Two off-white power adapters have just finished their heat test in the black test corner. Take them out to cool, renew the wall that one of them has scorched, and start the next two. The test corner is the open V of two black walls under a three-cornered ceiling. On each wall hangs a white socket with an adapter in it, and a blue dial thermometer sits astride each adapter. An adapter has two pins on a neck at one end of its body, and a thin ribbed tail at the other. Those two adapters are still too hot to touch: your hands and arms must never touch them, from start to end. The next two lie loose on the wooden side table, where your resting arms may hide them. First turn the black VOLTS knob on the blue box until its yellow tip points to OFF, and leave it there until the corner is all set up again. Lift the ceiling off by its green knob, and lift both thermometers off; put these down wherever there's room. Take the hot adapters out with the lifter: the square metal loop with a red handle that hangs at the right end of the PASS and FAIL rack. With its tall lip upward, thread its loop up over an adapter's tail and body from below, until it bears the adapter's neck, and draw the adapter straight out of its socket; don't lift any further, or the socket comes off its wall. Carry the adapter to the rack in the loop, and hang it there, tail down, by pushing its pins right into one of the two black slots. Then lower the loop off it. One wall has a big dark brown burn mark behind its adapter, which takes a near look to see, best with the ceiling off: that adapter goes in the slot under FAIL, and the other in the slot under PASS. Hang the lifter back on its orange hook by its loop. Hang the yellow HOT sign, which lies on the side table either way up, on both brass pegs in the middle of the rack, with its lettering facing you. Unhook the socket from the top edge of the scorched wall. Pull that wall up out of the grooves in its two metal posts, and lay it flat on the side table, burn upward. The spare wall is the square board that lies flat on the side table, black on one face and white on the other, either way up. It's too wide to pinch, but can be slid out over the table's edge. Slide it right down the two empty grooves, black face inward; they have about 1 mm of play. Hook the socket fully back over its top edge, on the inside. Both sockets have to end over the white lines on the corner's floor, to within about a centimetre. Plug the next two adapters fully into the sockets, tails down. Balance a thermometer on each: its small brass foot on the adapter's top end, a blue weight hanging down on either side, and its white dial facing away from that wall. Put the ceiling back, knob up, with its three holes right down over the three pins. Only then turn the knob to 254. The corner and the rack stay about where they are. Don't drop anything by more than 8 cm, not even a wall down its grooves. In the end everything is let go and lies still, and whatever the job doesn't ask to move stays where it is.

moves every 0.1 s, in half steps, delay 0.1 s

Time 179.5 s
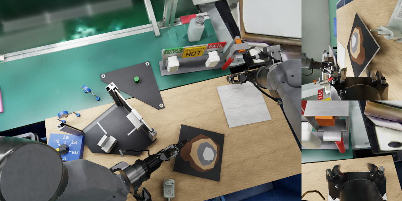C573 R587687332493591540598499519079e585577221 L529684265577541549463591482056e446567246

L498500507e489496497
L476502489e476502497
L457500477
L448496469
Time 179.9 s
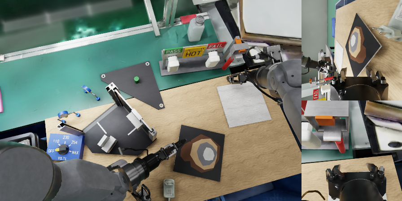C573 R587687332493591540598499519079e585577221 L526684264576545547462589476056e443564244

L451488469
L463468477
L477450486
L490464492
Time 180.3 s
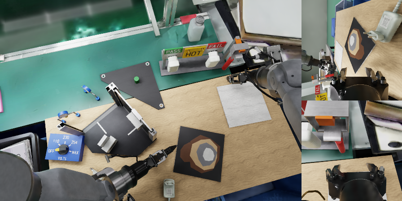C573 R587687332493591540598499519079e585577221 L518680259576545547462589475056e438560241

L494492497e486490491
L496506496e489504499
L497504497
L500504497
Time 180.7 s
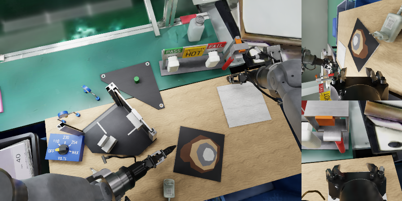C573 R587687332493591540598499519079e585577221 L517676259576544547463590476056e436556238

L499504496
L497504497
L497504497
L497504497
L497506497
L497506497
L499504499
L499504499
L499504499
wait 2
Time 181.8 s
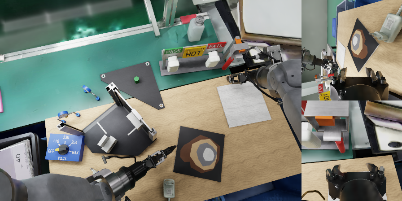C573 R587687332493591540598499519079e585577221 L517677259576545547462589475056e436556238

R501504499
R501510499
R501510499
R501512499500498500500
R500510500
R501510499
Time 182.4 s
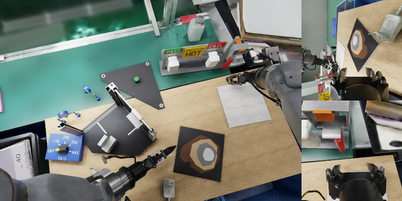C573 R587689332493591540598499519079e585578221 L517677259576545547462589475056e436556238

R501510499
R501512499
R503508500501498499500
R503508500
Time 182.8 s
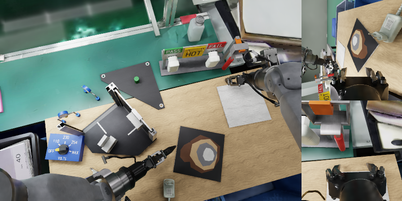C573 R587691332493591540598499520079e586579222 L517677259576545547462589475056e436556238

R503512497
R502512496
R502512496
R501512499
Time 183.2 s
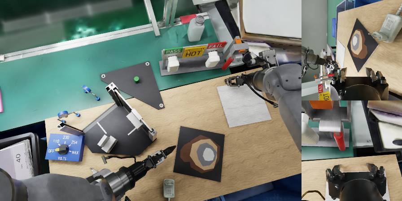C573 R587692332493591541598499520079e586580222 L517677259576545547462589475056e436556238

R501512499e511510498
R500500500
R500500500500500500500
hold
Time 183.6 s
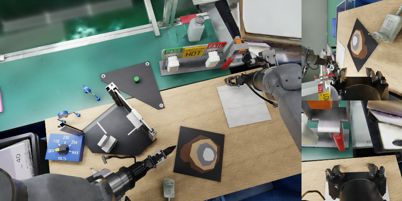C573 R587692333493591541598498520080e587581222 L517677259576545547462589475056e436556238

hold
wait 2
R506502473
R510504448499502501500
R513506431
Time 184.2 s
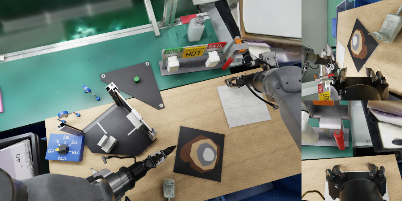C573 R588692330493590542598498520080e588578220 L517677259576545547462589475056e436556238

R514504428
R514504428
R515506427
R514504428
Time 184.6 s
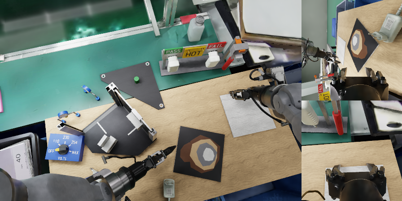C573 R591692318493591542598498520080e595569213 L517677259576545547462589475056e436556238

R515506427
R514506428
R515504430
R515504430
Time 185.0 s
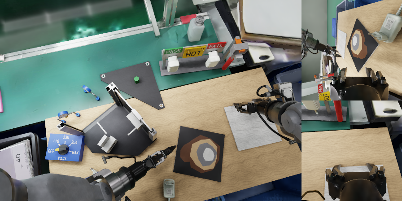C573 R594692305493591542598498520080e601563206 L517677259576545547462589475056e436556238

R515504427
R514504428
R515504427
R515504430e538488452
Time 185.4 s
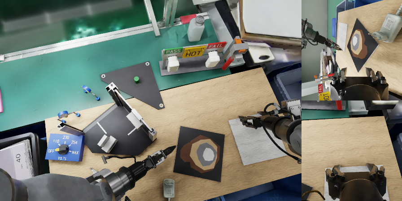C573 R597692292493591542598498520080e606558198 L517677259576545547462589475056e436556238

R515504430e541492450
R512504430
R511504428
R513504431
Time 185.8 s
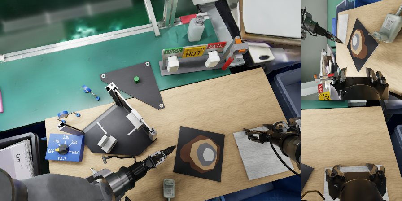C573 R600692279493591542598498520080e613555189 L517677259576545547462589475056e436556238

R513504437
R510504451
R508504461
R504504475e512502481
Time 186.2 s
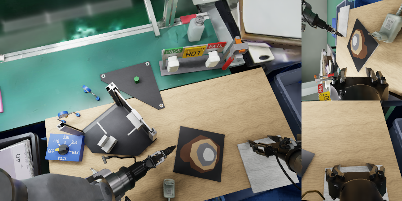C573 R603692269493591542598498520080e616553181 L517677259576545547462589475056e436556238

R502504487e510504491
R500504492
R500504494
R500504494
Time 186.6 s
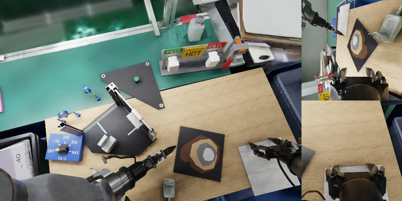C573 R603692267493591542598498520080e617553180 L517677259576545547462589475056e436556238

R500504494
R500504494
R500504494
R498490504497500500460
R498478513497500500460
R503460519503500500460
R502444520506500503479
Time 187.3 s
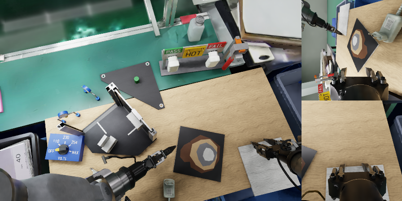C573 R602691267493592539598499520045e617552179 L517677259576545547462589475056e436556238

R504452513510500508491
R507468507512502511500
R510484493516504518500
R507486493521502524500e558540427
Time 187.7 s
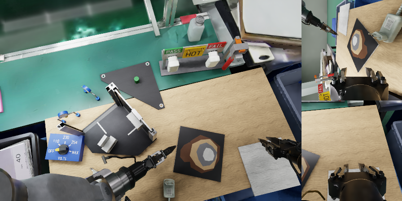C573 R603683268487588545598504520030e620552172 L517677259576545547462589475056e436556238

R512492484522504531500e562554417
R511488485524504532500
R515488481522508531500
R515486481521510532500
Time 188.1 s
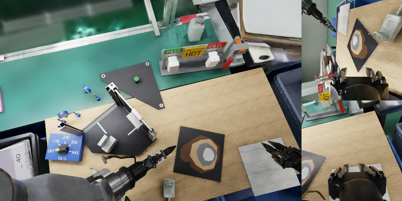C573 R604683264470576558595523520030e631562156 L517677259576545547462589475056e436556238

R513486475518512532500
R516486472517514533500
R512486468512516535500e518550424
R513488467508520533500
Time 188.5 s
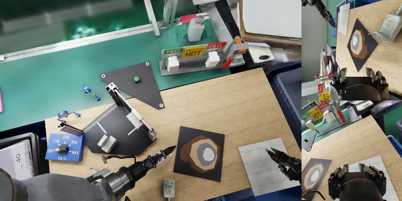C573 R606681258458559569588544515030e637573141 L517677259576545547462589475056e436556238

R510484467508520533500
R505486463508518533500
R508490461508518533500
R508490461507518532500
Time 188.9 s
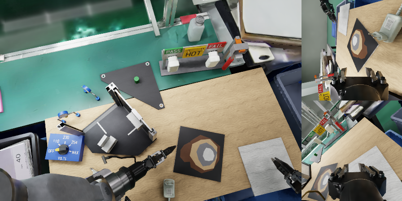C573 R607679251456547577578562507030e638576133 L517677259576545547462589475056e436556238

R511492461505518533500
R508492461505518533500
R511492461507520532500
R508492461508520533500
